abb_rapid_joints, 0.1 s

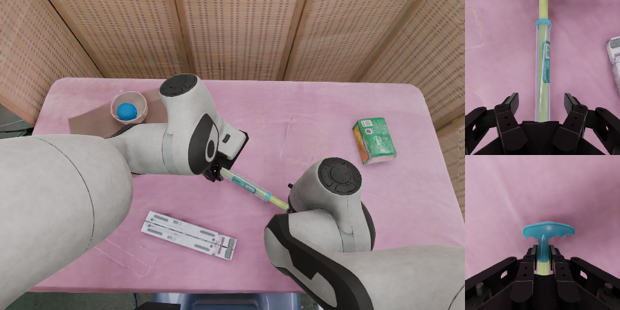R joints 7 6 3 -154 -2 160 84, 403 -178 59, 0 -1 -100, -89 45 0, 17. L joints -13 18 -7 -125 -21 140 68, 505 20 102, -11 -25 -96, -89 45 -2, 67. Camera 275 -8 762, 37 2 -93, 7 -100 1
T_ROB_R: MoveAbsJ [7.3,5.7,2.6,-154.4,-2.1,159.9,84.0], vmax, fine, tool0;
T_ROB_R: g_MoveTo 17.0;
T_ROB_L: MoveAbsJ [-13.0,18.3,-7.5,-125.0,-20.9,140.3,68.4], vmax, fine, tool0;
T_ROB_L: g_MoveTo 67.2;

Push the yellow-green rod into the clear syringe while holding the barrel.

T_ROB_R: MoveAbsJ [4.1,-0.9,1.4,-157.8,0.2,156.4,74.4], vmax, fine, tool0;
T_ROB_R: g_MoveTo 0.4;
T_ROB_L: MoveAbsJ [-12.5,9.8,-7.4,-134.9,-21.7,141.7,67.1], vmax, fine, tool0;
T_ROB_L: g_MoveTo 85.0;
